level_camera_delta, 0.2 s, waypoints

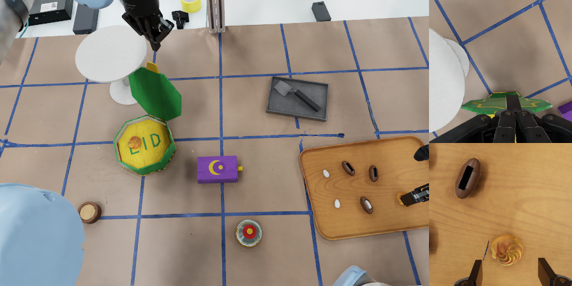R 490 748 166, 1 100 0, 95 -1 32, 60. L -175 520 503, 0 100 0, 90 0 -44, 0. Camera 796, -5 91 41, 100 5 0

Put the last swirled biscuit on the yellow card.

R498528505500500500501 L500500500500500500499
